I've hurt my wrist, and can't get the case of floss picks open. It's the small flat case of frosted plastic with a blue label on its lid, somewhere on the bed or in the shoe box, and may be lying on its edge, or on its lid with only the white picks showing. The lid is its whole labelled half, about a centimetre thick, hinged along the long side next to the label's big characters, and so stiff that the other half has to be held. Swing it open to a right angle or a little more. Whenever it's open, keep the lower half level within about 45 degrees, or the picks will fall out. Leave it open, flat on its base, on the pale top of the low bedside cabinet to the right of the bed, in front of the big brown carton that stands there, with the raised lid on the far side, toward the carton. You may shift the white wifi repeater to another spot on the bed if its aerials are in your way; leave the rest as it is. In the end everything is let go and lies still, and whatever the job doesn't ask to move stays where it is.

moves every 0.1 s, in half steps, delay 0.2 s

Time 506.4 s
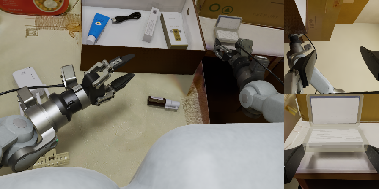C555 R623708453498535594600500503086e649623317 L532650372579486560481402502065e432613259

hold
hold
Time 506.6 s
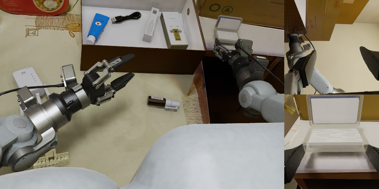C555 R623708454498535594600500502086e648623318 L532650371579486560481402502065e432613259

hold
hold
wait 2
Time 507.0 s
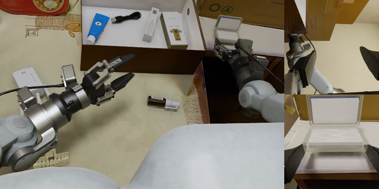C555 R623708454498535594600500502086e648623318 L532650371579486560481402502065e432613259

hold
R500504500
R502512500
R502512498
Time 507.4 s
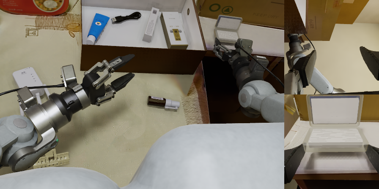C555 R623708454498535594600500502086e648623318 L532650371579486560481402502065e432613259

R504512499
R502514498
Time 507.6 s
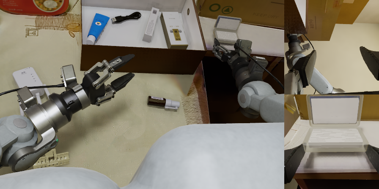C555 R623709454498535594600500502086e647624318 L532650371579486560481402502065e432613259

R502516498
R502516498
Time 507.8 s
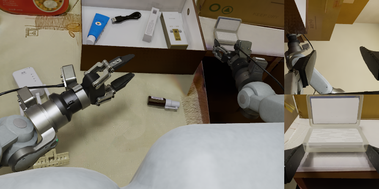C555 R623710454498535594600500502086e645624318 L532650371579486560481402502065e432613259

R504510499
R502510500
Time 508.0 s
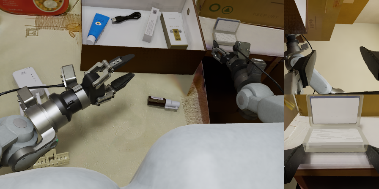C555 R623712454498535594600500502086e644625319 L532650371579486560481402502065e432613259

R502514500
R502518498
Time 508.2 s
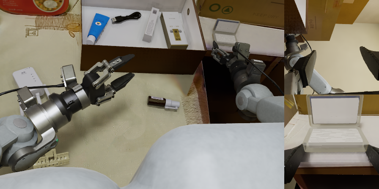C555 R623712454498534594600500502086e643625319 L532650371579486560481402502065e432613259

R500500500500500500490
R500500500
